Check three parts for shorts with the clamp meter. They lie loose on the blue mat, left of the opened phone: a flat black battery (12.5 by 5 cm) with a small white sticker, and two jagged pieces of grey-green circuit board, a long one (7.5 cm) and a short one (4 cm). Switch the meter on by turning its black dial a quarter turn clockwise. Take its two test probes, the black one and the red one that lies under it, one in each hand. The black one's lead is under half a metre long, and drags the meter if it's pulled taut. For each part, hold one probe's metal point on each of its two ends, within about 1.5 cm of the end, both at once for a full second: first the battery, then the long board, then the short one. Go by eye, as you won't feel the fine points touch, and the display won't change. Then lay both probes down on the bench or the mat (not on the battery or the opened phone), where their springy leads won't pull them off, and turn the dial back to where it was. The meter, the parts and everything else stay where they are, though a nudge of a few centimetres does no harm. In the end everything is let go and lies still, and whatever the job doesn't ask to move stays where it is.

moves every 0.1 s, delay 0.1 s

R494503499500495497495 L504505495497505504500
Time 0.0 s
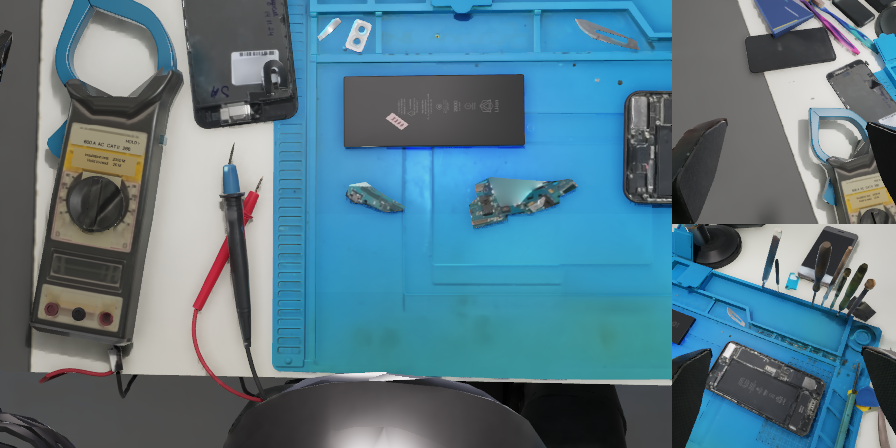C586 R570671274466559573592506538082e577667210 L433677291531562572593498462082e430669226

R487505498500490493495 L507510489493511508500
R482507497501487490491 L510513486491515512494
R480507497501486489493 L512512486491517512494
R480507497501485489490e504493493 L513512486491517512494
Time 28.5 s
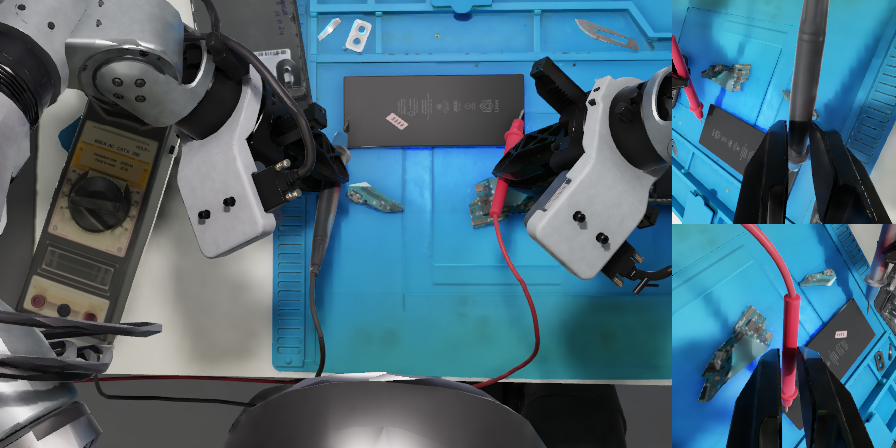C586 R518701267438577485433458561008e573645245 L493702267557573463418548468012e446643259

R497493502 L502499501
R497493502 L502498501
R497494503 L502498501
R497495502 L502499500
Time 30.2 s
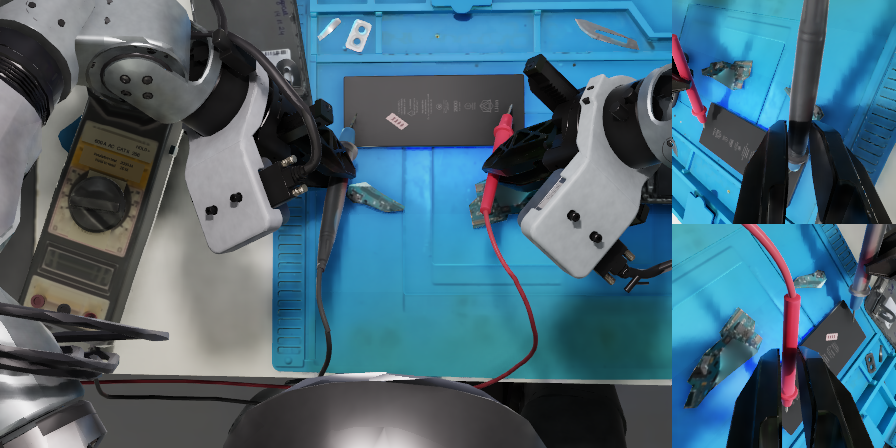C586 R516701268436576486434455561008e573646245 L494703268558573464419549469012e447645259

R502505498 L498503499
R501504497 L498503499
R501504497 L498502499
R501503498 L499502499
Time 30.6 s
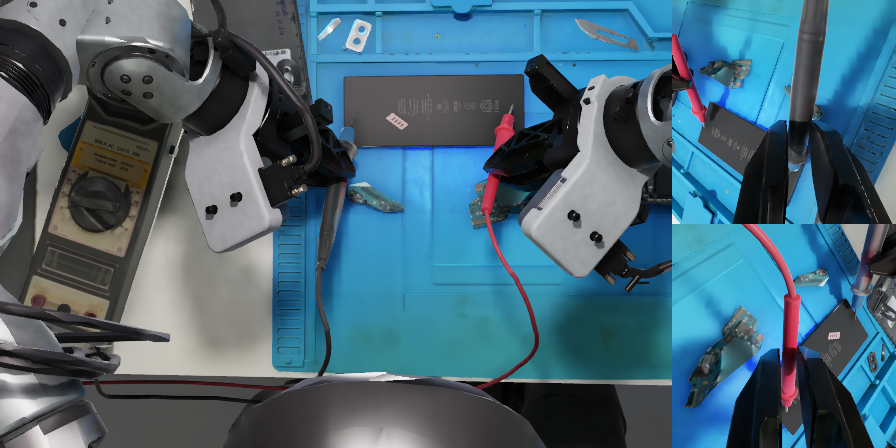C586 R517702268436576486434456561008e573646245 L494704268558573464419549469012e447645259

R501502498
hold
hold
hold
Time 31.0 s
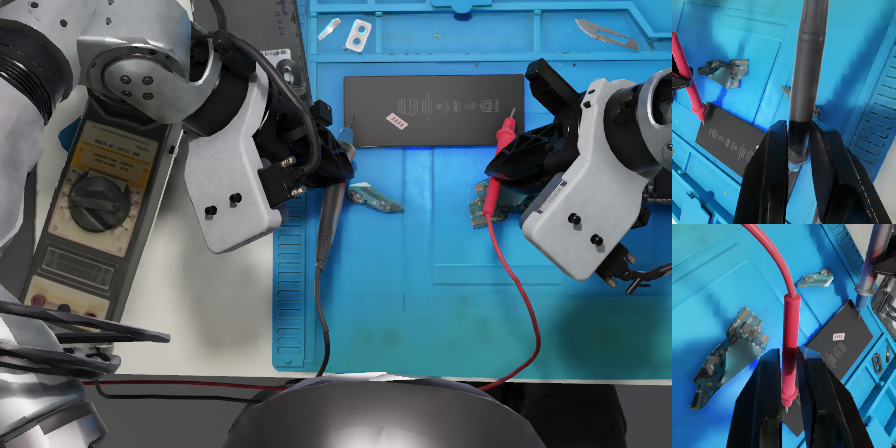C586 R517702268437576486434456561008e573646245 L493704268558573464419549469012e447645259

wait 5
R503492496 L508492494499501499490
R506484492 L516484488499501498490
R511486485499500500494 L526485479498502496490
R512491479 L531493474497502495490
R510496481 L527499477497502496490
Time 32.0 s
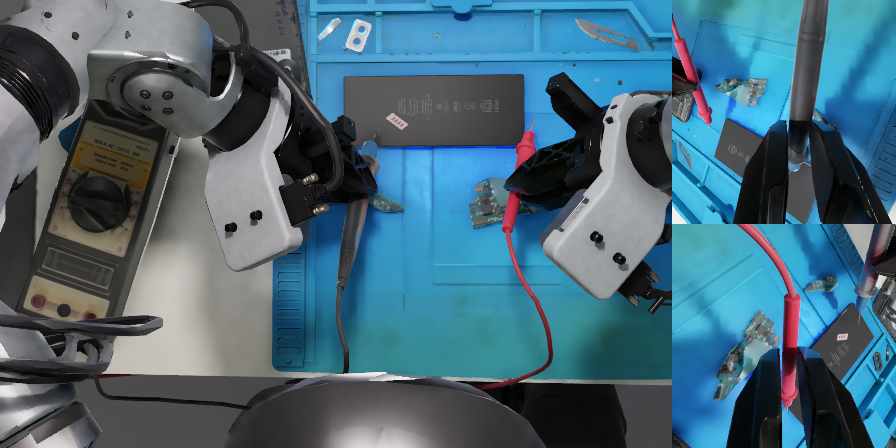C586 R520699264437577486434457561008e576643242 L499700264559571462419551470012e446641259

R509498482499499501494 L525499481498502496490
R507500485 L521499485499502497490
R508501487 L520499486499502497490
R506501489 L516499488499502498490
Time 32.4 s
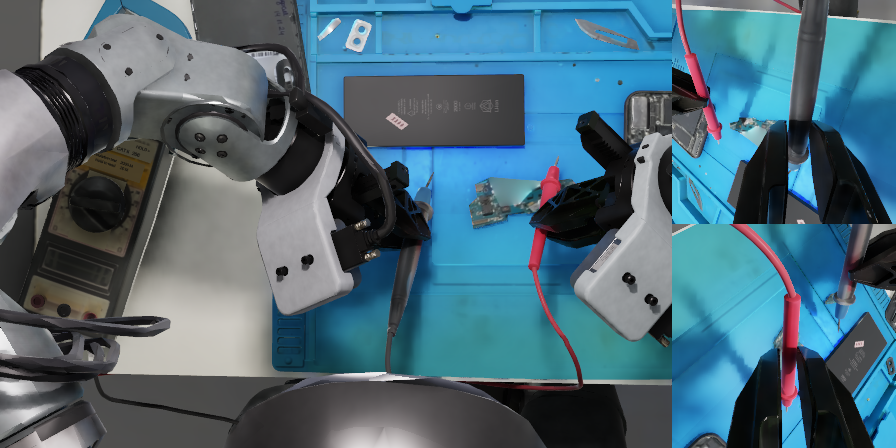C586 R524698259437576486434457562008e579640237 L507700257561568459421553470012e448642260

R505500491 L514499489
R503500493 L510499492500501498490
R502502495 L508501494e500506500
R501505496 L506503496
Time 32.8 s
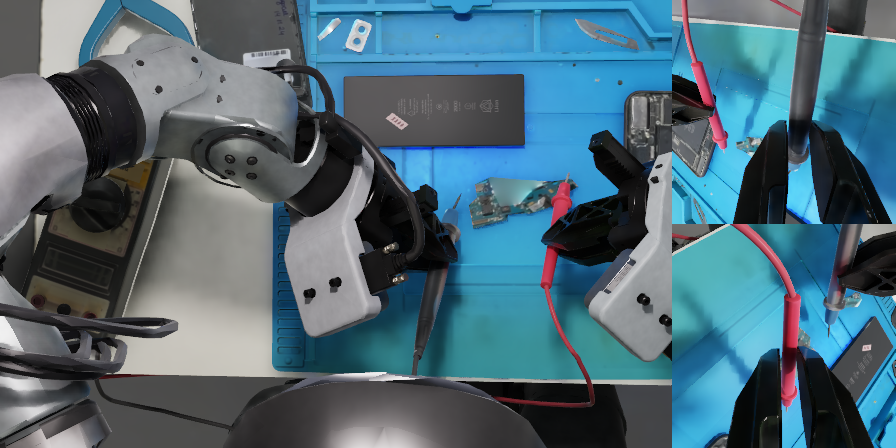C586 R525698256437576486434457561008e580639235 L511701254562567458422555471012e449642260

R502506497 L505504496500502499490
R502506497 L505504496
R502506497 L505504496
R501505497 L505504497
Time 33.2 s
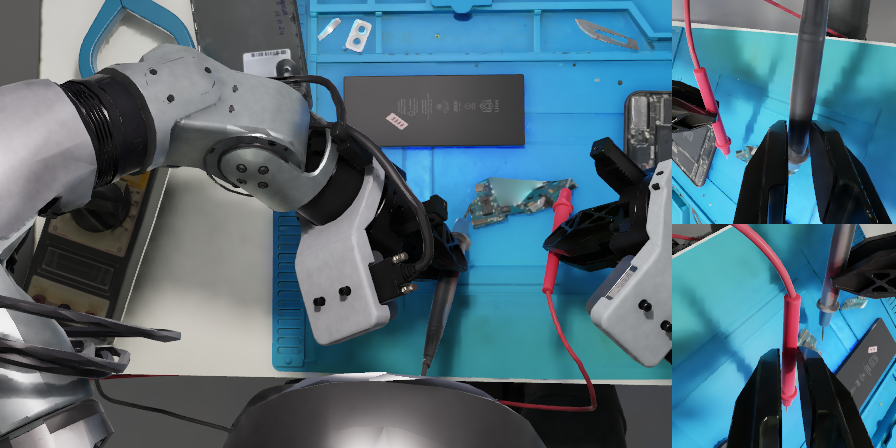C586 R526700255437576485434457561008e580640235 L512702253562566457422555471012e450644260

R501504498 L504502498
R500502499 L502501499
hold
hold
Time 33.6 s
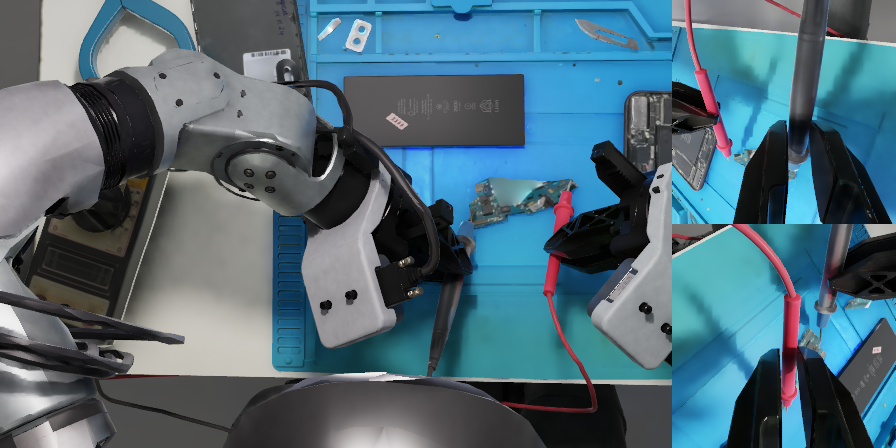C586 R526701255437576485434457561008e580640235 L513703252562566458422555472012e450645261

L501499499
L501499498
L501499498
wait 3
R500503499 L501502499
R500505498 L501504499
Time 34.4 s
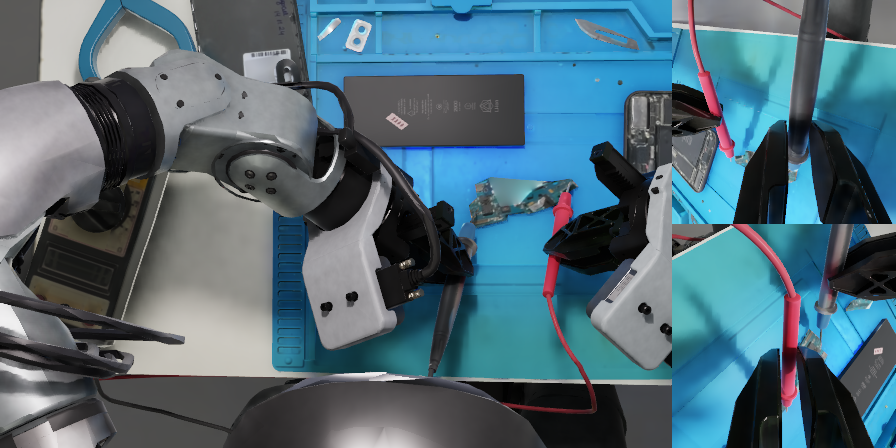C586 R526701255437576485434457561008e580640235 L513703252562566457422556472012e450645261

R500505499 L501504499
R500504501 L500503501
R500504501 L500503502
R501503501 L500502502
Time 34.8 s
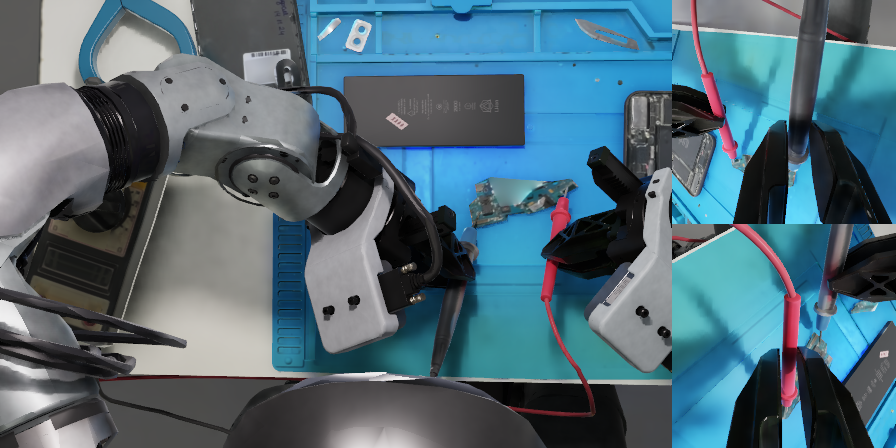C586 R526702254437576484434457561008e580641235 L513704251562566457422556472012e451646261

R501502501
hold
hold
hold
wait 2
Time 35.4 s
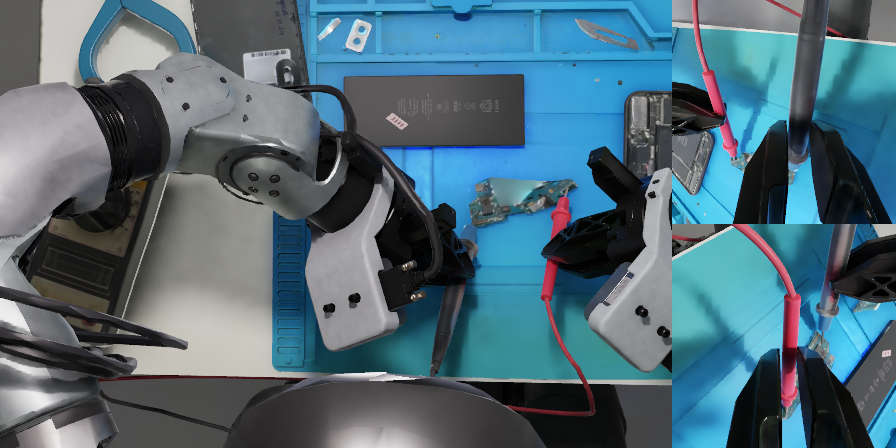C586 R526703254437576485434457561008e580642236 L513704252562566457422556472012e451646261

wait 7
R490491498499498503494 L492492501500501500490
R480483496500496505494 L483484502500502500490
R467484494500494508494 L471486502499503500490
R460490494501492509494 L466493500498505500490
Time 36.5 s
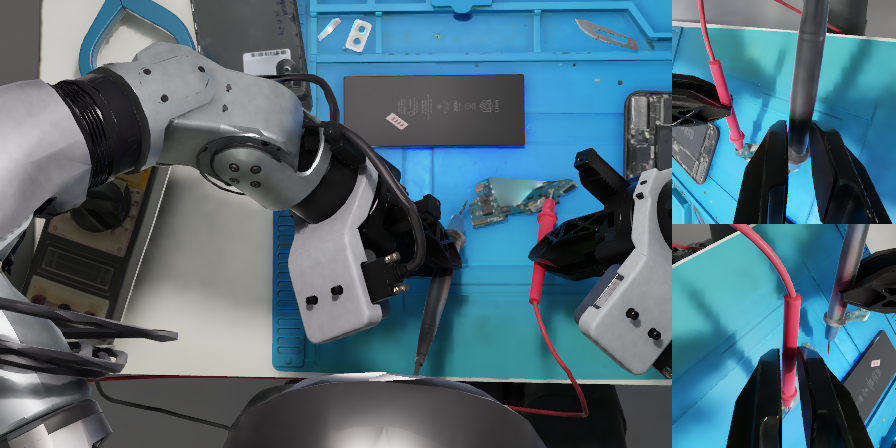C586 R522701254435574483433455559008e579642237 L510701253562566458422556473012e448644260

R465495496500493508494 L469499500499505500490
R471496498501495506494 L471501502500504501490
R476497499502496505494 L475501502
R477497499502496505494 L478501501500502500490
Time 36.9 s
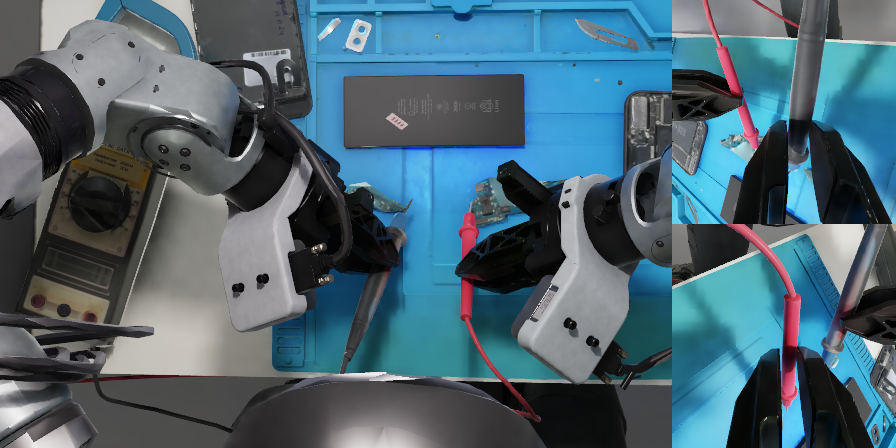C586 R511699251430568477433450554008e576646241 L500700254560565454421556476012e444643258

R480497499502496505494 L482501501500502500490
R484497500502497504494 L485500501
R489497502502499503494 L489500501
R492499502 L492503501
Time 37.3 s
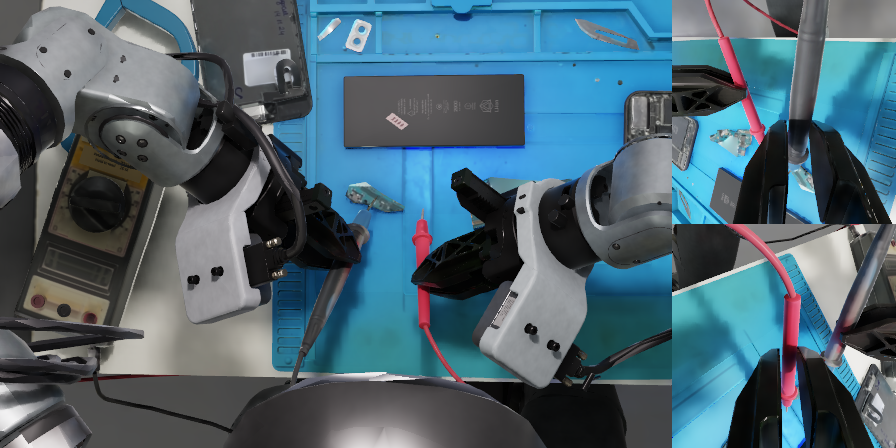C586 R504699250428565474433446551008e573649244 L494700254559565452420556478012e443644257

R493501502501499502494 L494505501
R493503501 L494506501500501501490
R494504501501498502494 L495506501
R495504500 L495506500
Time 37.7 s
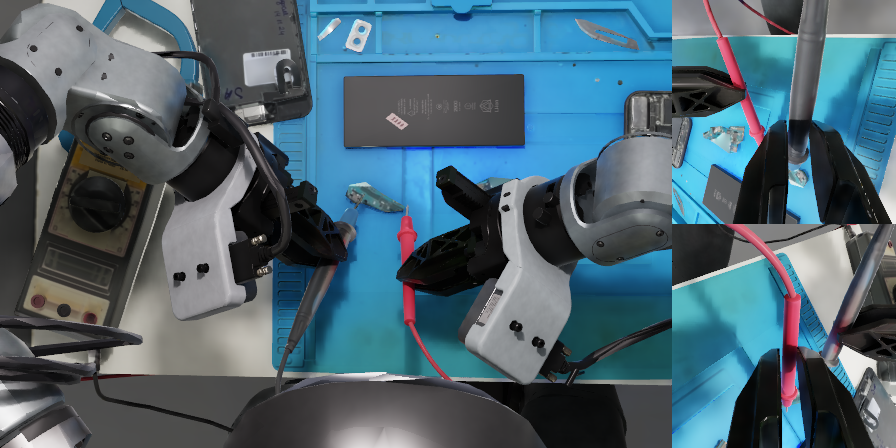C586 R502700251427564475434444550008e572650244 L492701254558565452420556479012e442645256

R495503499e497509499 L495505501
R497501499e499507498 L497503501
R498498501 L498502500
R499497503
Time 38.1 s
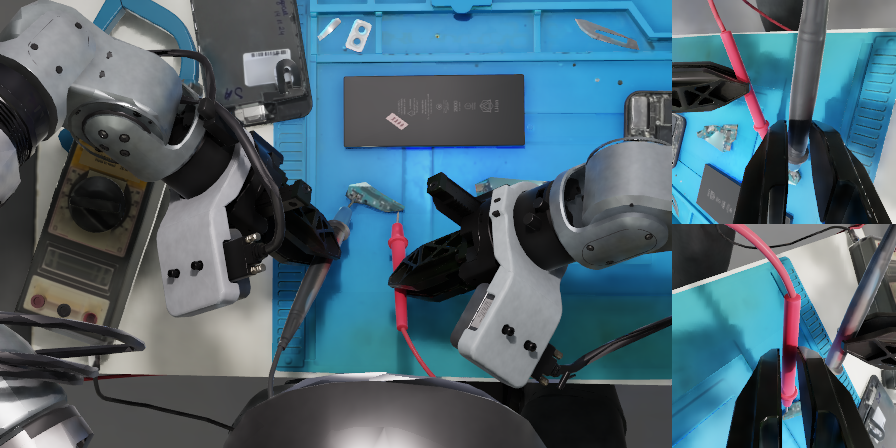C586 R501702250427563474434444550008e571653244 L491703255558566452420556480012e443646256

R499498502
R499498501
hold
hold
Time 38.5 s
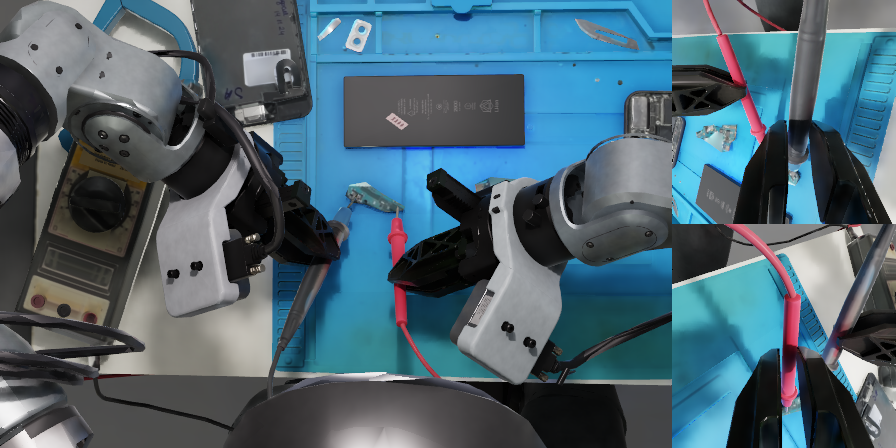C586 R501702251427563474434444549008e571653244 L491703255558566452420556480012e443646256

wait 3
R499501500 L499502500
R499503500 L499505501
R499503500 L499505500
R500504501 L501503500
R500503501
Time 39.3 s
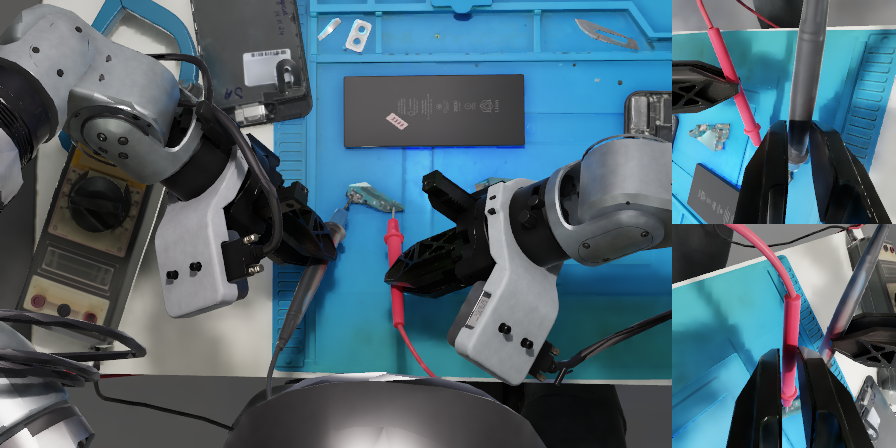C586 R501702250427563474433443548008e571653245 L491704254558566452419555479012e443647256

R500502500
hold
hold
hold
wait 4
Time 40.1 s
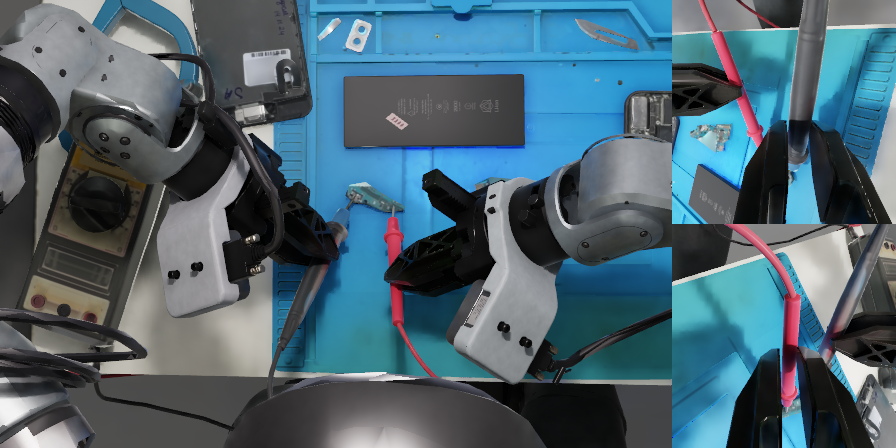C586 R500702251427563474434443549008e571653245 L491704255558566452420556479012e443647256

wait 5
R501501500
hold
R501502500
R500502500
hold
hold
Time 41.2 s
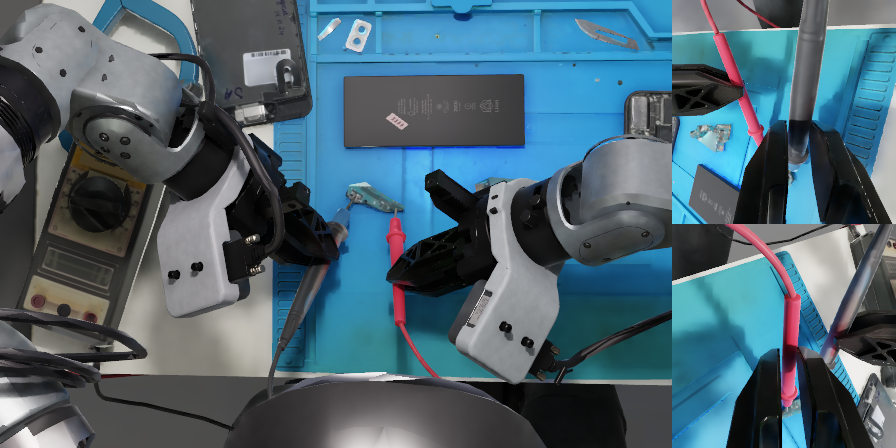C586 R501703251427563474434443549008e571653244 L491704255558566452420556479012e443647256

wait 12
R497490503498504499494 L498492501502501501490
R494479505497508497494 L496484502505502502490
R488478509495515496494 L493488502510504505490
R484484512494519495494 L492497501512505506490
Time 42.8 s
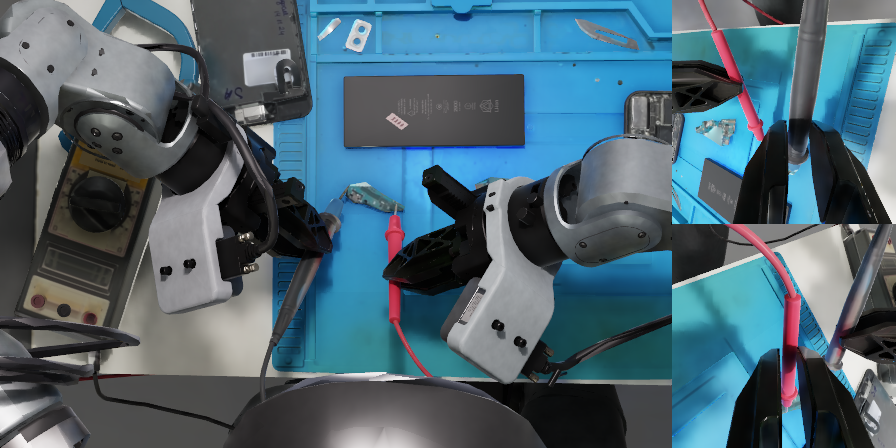C586 R500700251427564477435446554008e571652245 L490701256556569454418555483012e441644256

R484491512493521493494 L490505501514507508490
R485493513493521492494 L490506504516508508490
R490497510494520490494 L490505505517508508490
R494500508494519488494 L490505505517507508490
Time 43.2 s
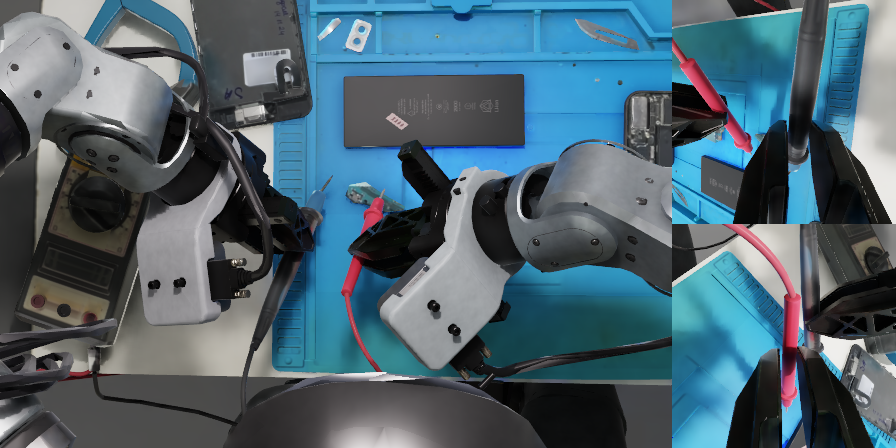C586 R494697255428568489446455571008e570651246 L487702256547580463413550498012e438639253

R500504504495517486494 L490505505517507508490
R503507502496516484494 L490505505517507508490
R507511500497515482494e482507511 L490505505517507508490
R509512499497515481494e478509511 L490504505517507508490
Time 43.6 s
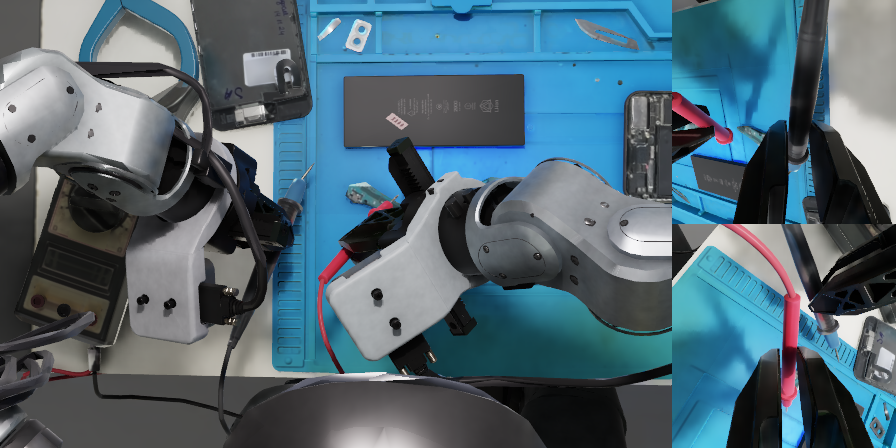C586 R493698256439579497455468583008e565652250 L483704258537590476410541514012e435637250

R513511500498514480494 L490504506517508508490
R517511499499513479494 L490504506517508508490
R521509500501511479494 L490504506517508507490
R524508499501509478494 L490504506517507507490
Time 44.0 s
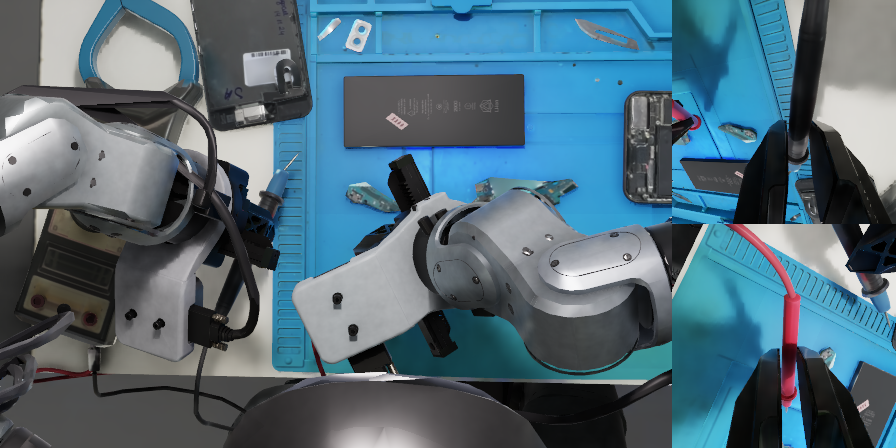C586 R496703254458591501462481590008e557654255 L479705259528596490409529528012e433636247

R527505499503507478494 L490504506517507508490
R529504497503506477494 L490505506517507508490
R531504497503506477494 L490504506517508508490e493506491
R534505492500506476494 L490504505516507508490
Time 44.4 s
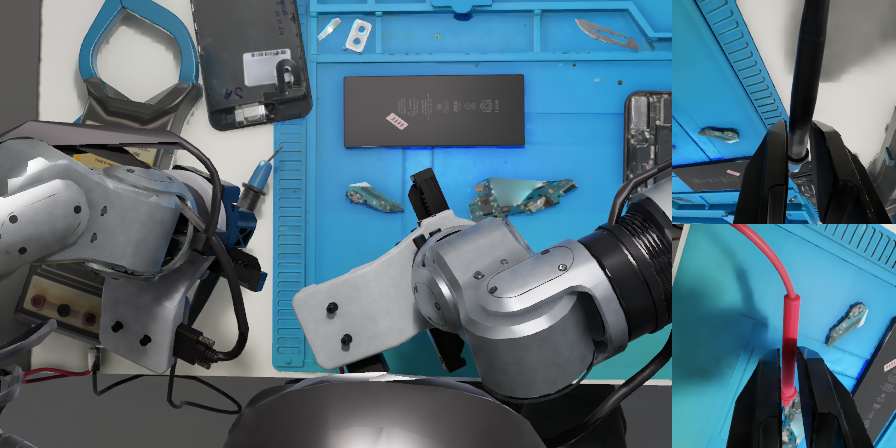C586 R504705254481598508465486592008e548653258 L476707260519598506410515541012e431636244

R525505490498504483494 L495501505512505505490
R521505491498503485494 L497502507511504503490
R518505495500503487494e486490503 L496505504509504503490
R518505495500503486494 L495506503508504504490
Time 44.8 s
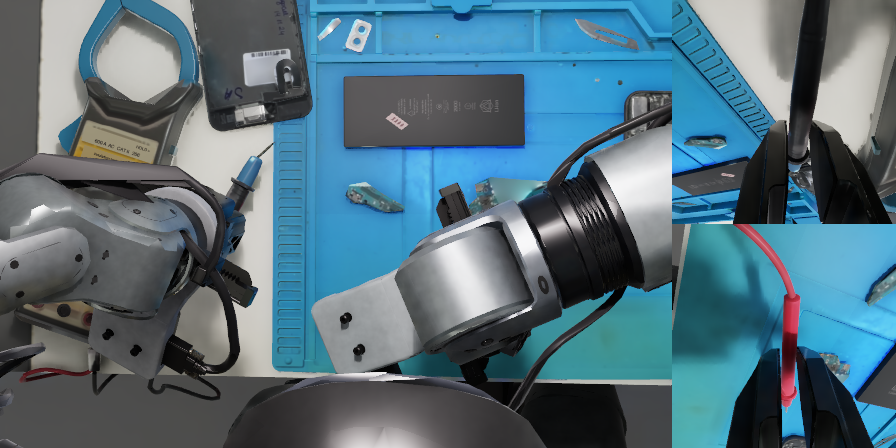C586 R511706252501600508466493594008e542647261 L474708261515597519412504547012e429637242

R513503496500503491494 L496504501505502503490
R507505497499502495494 L497505500
R504507500e496492501 L499506499
R502508501e494490501 L499508499
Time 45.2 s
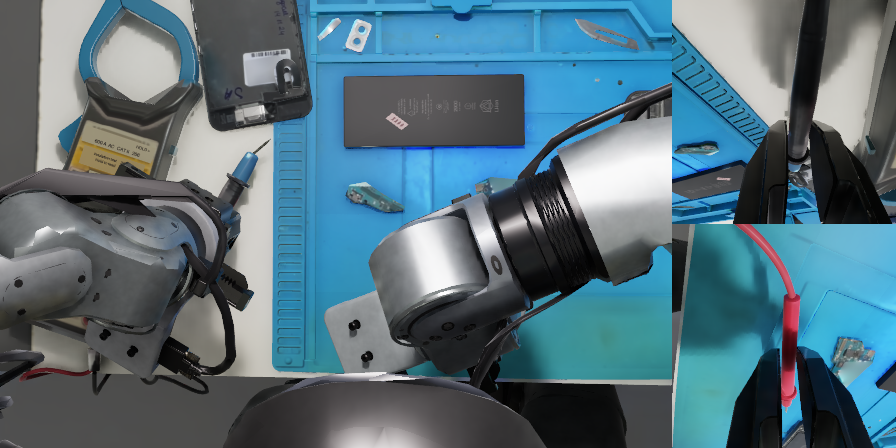C586 R515708250511599507468497595008e538645261 L473710262513596524413499550012e429639242

R501508502 L499508500
R502509499500500499494 L498508500
R501508501 L499507500
R502506501e493492500 L499506500
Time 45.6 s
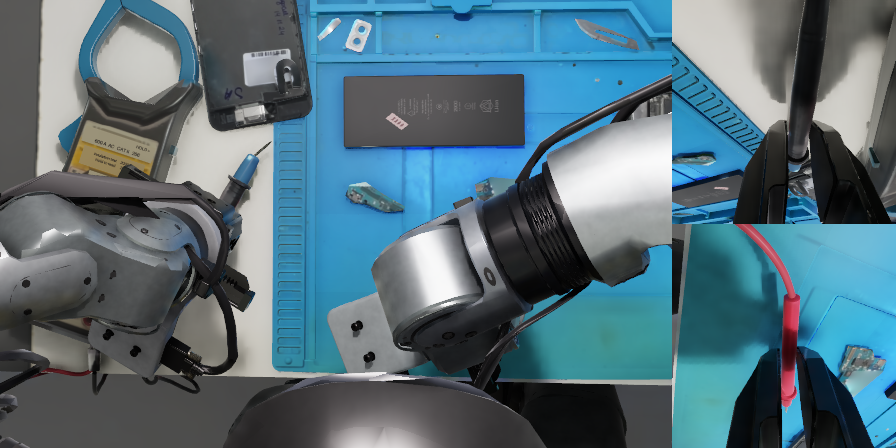C586 R515711250512599507468497595008e537643262 L473712262512596524413499550012e429640243

R501503503e494490501 L499504499
L499502499
R502501498
R501500500
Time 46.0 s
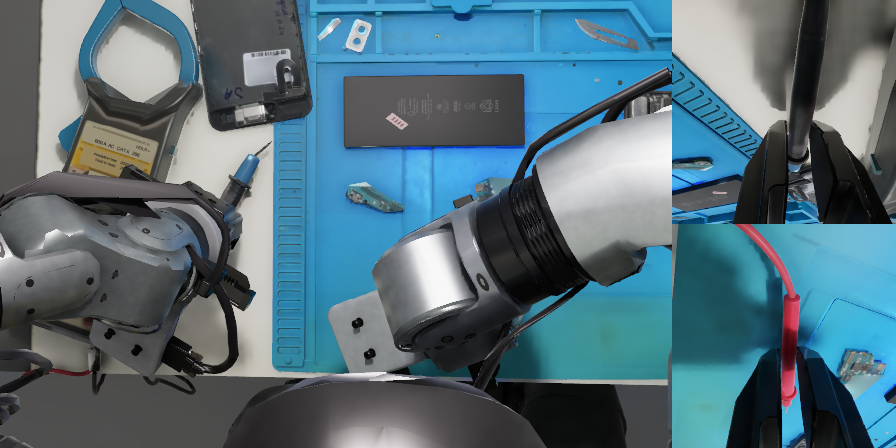C586 R515712250512599508468496595008e536641262 L473713262512596524413499550012e429640243

hold
hold
hold
hold
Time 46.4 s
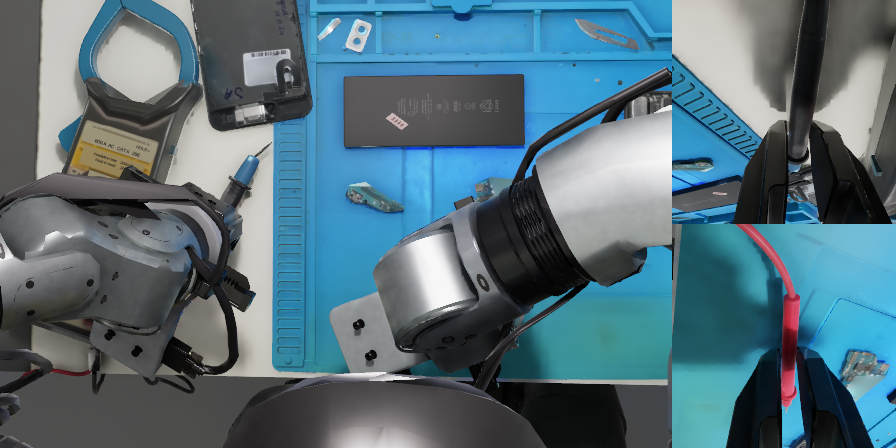C586 R515712250512599508468497595008e536641262 L473713262512596524413499550012e429640243

hold
hold
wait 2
R500500500500500499516 L500500500501500500514
R500500500500500499516 L500500500501500500514
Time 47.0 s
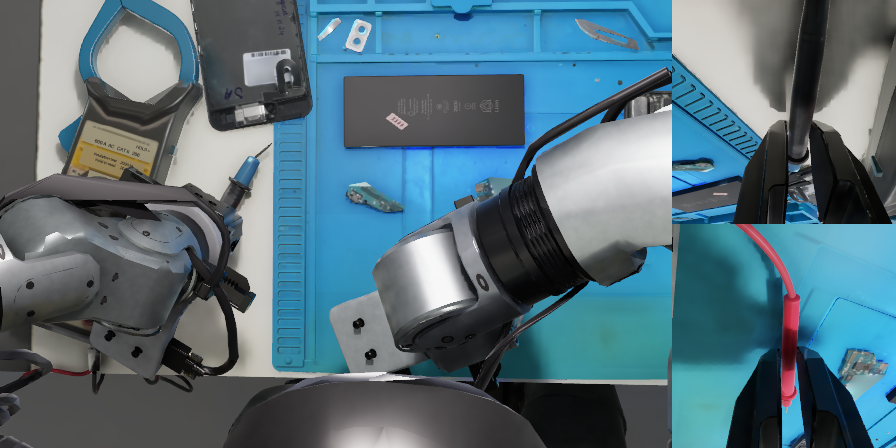C586 R515712250512599508468496595008e536641262 L473714262512596524413499550013e429641243

R500500500500500499513 L500500500500500500512
hold
hold
hold
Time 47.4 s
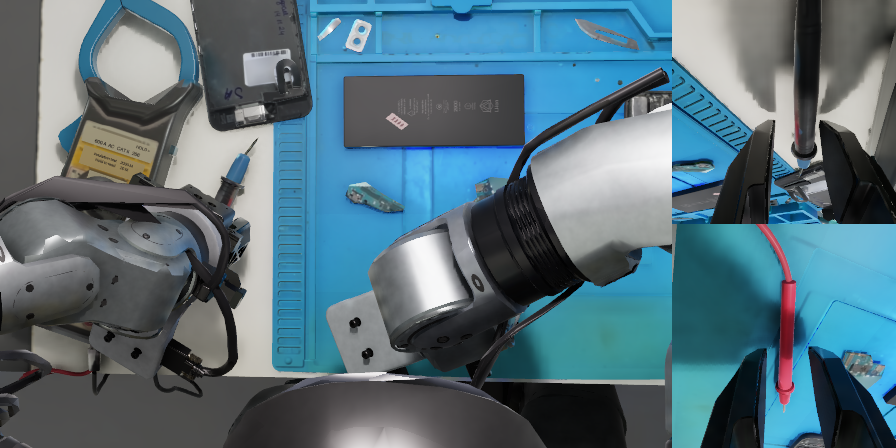C586 R515712251512599508468496594022e535641262 L472714262512596525413498550025e429640243

hold
R500493500499500503500 L500485501
R500486500497500507500 L499470501
R498483499497499509500 L501465498
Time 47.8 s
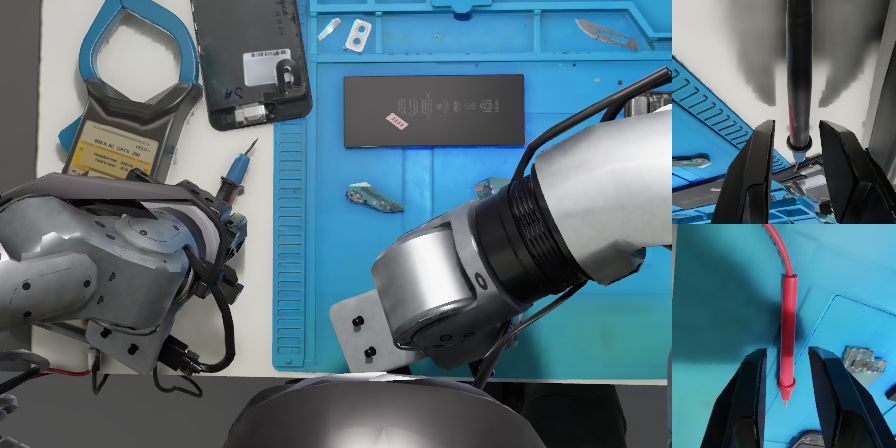C586 R516711250512599507469497595022e537640262 L472711263512596526413497550025e429639242

R497481500497498512500 L497474494496495499500
R498479500496498514500 L492481494493490500500
R506479505496498515509 L486489496492484500510
R508481506496497516509 L484494498491482500510
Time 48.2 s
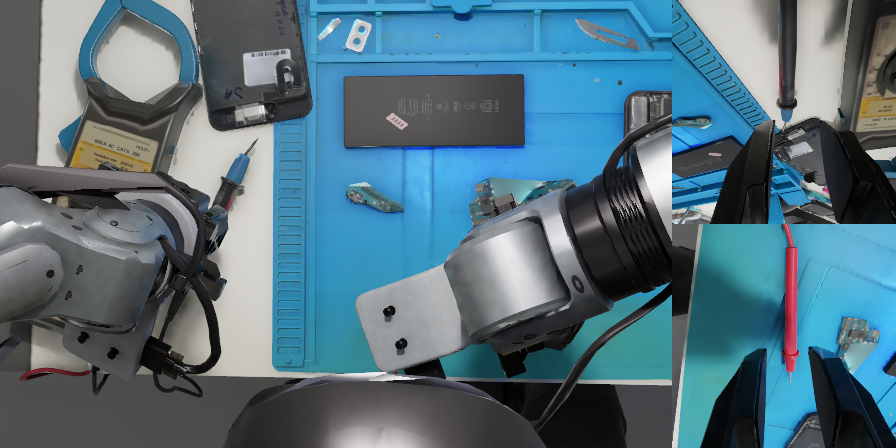C586 R518704251501600502471499596023e549634260 L470701262510597523410498543027e427634238

R513483510496497516513 L481498499491480500511
R516484510496496515509 L481498499491480500506
R518485510496495515513 L481498499491480500508
R518485508496494514509 L481498499491480500506
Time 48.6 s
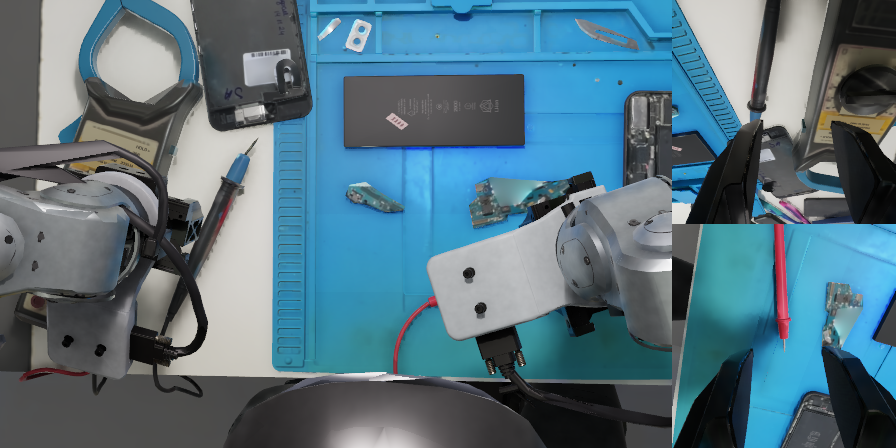C586 R525697254483599497473499596039e567627250 L463700263504599516402501522040e426633235

R517487508497494513512 L482498499492481500509
R515489508497495511509 L485498499493483500506
R513491506497496509505 L488499499494486500500
R508495504499497506500 L493499500496491500500
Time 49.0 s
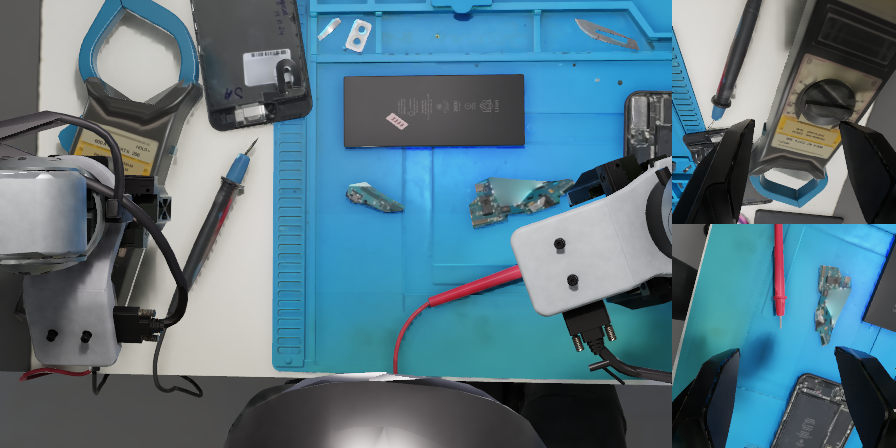C586 R531692257469595492471499596052e577625237 L457700263500600508400500501049e426632233

R507496504499498505508 L494499500497493500506
R507496503499498504508 L495499500497493500506
R508496504499499504505 L495499500497493500500
R507496503499499503500 L495499500498494499500
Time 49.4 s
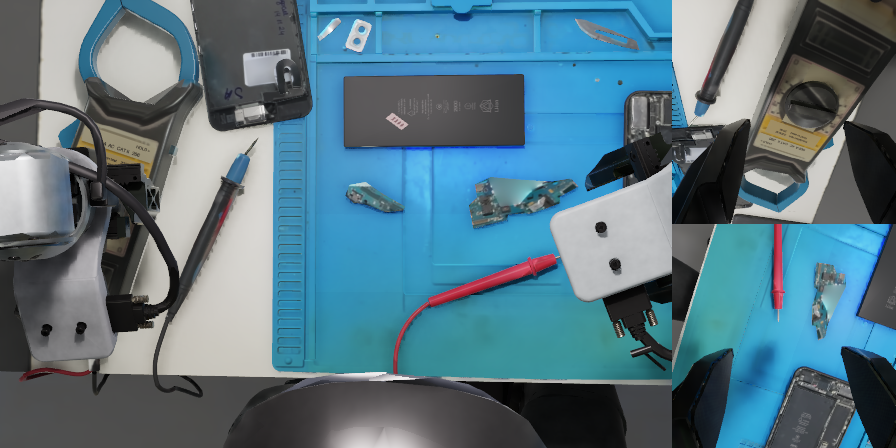C586 R533690258463592489469498595059e579625233 L455700263499600504400499492055e426632233

R506497503499499503500 L496499500498494499500
R507497503499500503500 L496499500498494499500
R507497503499500503500 L496499500498494500500
R505498503 L497499500498496500500
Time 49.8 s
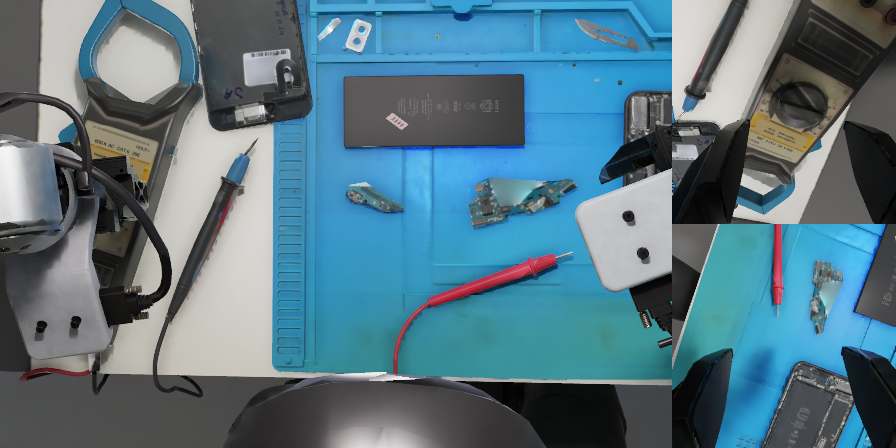C586 R535689259460591488469499595059e579625232 L453699263499600502401499486055e426632232

R503499502 L499499501499497500500
R502500500
hold
hold
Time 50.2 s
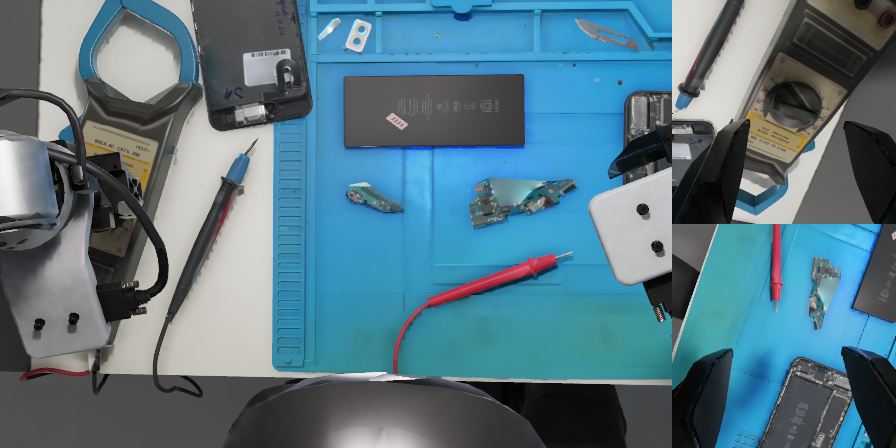C586 R536689260459590488468499595059e579625231 L452699263498600501401498484055e426632232

hold
hold
hold
hold
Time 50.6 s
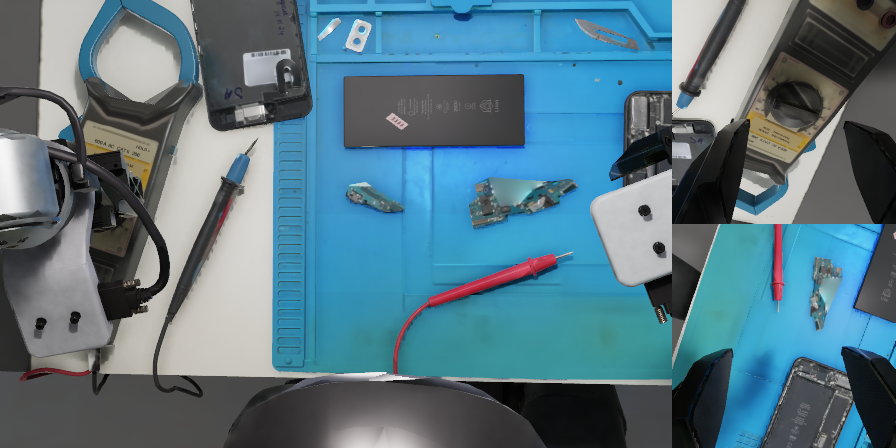C586 R537689259459590487469499595059e580625231 L452699264498600501401499483055e426632233

L500505500
L500509500
L499512500
L498510500
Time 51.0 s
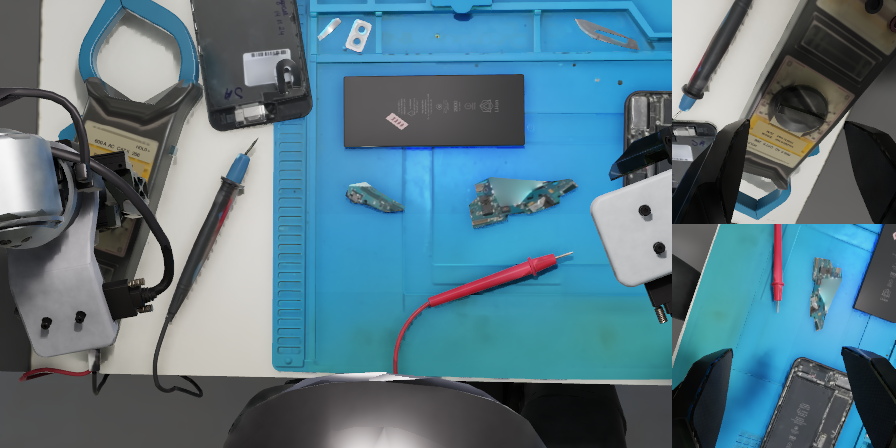C586 R537689259458590487469499595059e580625231 L453701263500600500402500482055e426633233

L498509500
L498509500
L498508499
L498506499
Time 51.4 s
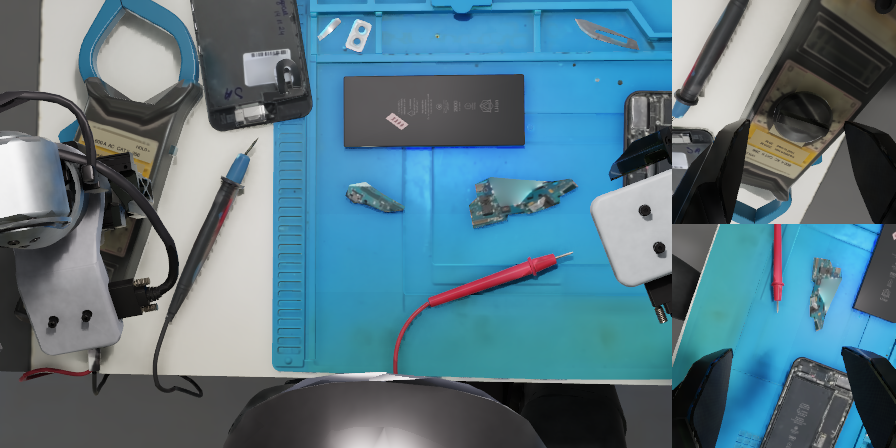C586 R536689259458590488469499595059e580625231 L453704264500600501402500482055e426633234

L498505499
L498505499500501501494
L498505499500501501494
L498504499500501501473
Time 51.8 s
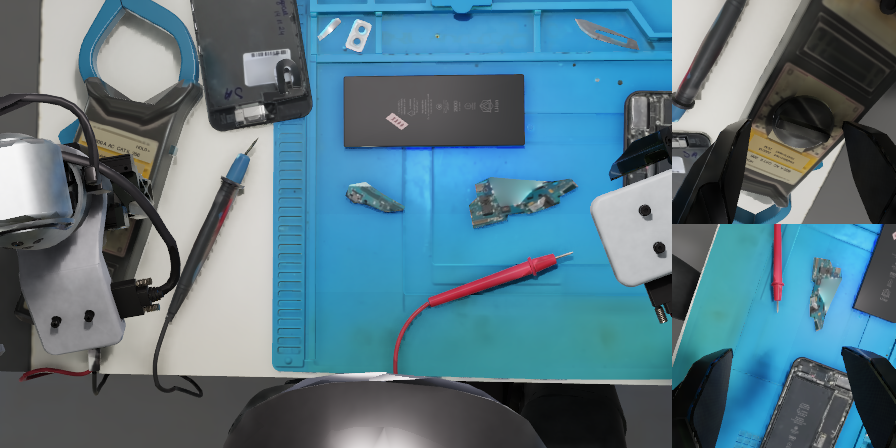C586 R537689259458590488469499595059e580625231 L453705264499600501402500482052e426634235

L498503499500500501476
L498502499500500501487
L500502499500500499492
L500502499500500499492
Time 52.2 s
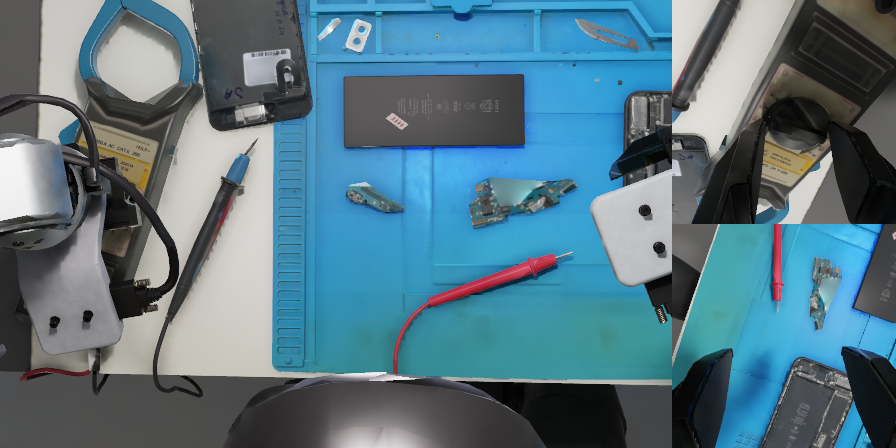C586 R537689259458590488469499595059e580625231 L453705264498600501402498483036e426634235

L500502499500501500492
L500502499500490500490
L500502499499479500490
L499502500500465500490
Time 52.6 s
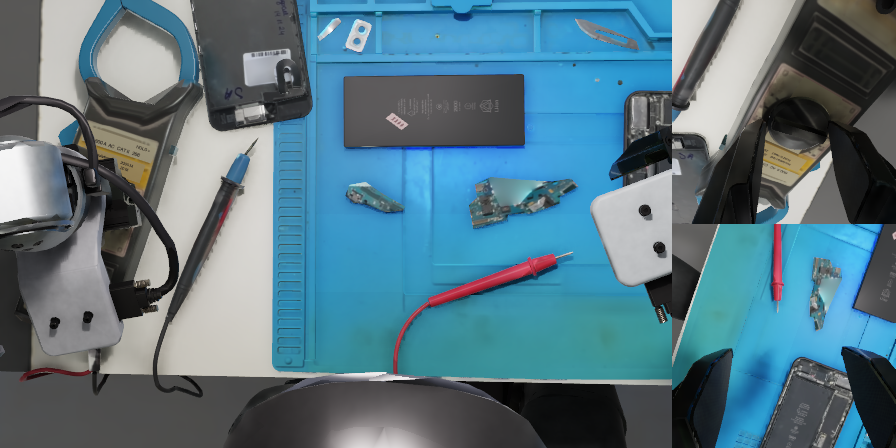C586 R537689259458590488469499595059e580625231 L453705264498600501402499479036e426634234

L500502499499459499490
L500502499500456499490
L499502499500455499490
L499502499500455499490
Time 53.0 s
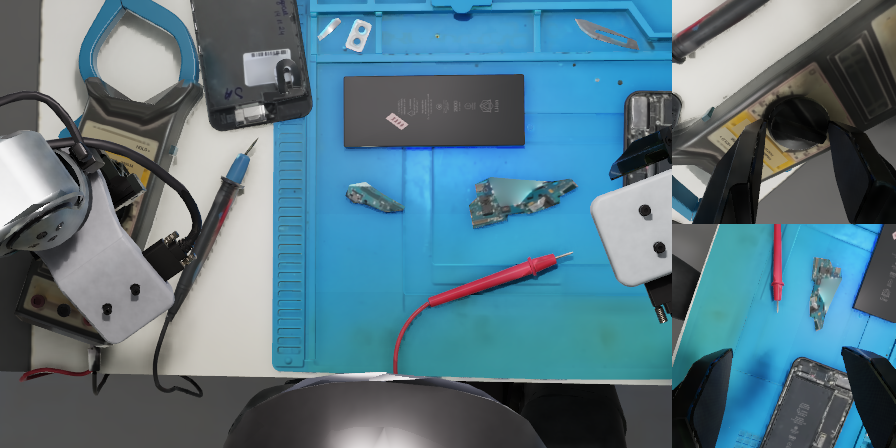C586 R537689259458590488469499595059e580625231 L452705265498600501422499438035e425634233

L499502498499455499490
L499502498499455500490
L499502498499455500490
L498502498499458500490
